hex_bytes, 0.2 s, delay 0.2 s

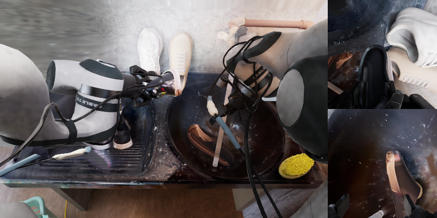R 226 706 483, -46 88 -12, 71 44 55, 89. L -29 555 514, 62 62 47, -10 -54 84, 52. Camera 707, 2 79 61, 100 -2 0

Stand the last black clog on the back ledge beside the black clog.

7F887C8E680078E79C0118528307DC7C2823753DCB
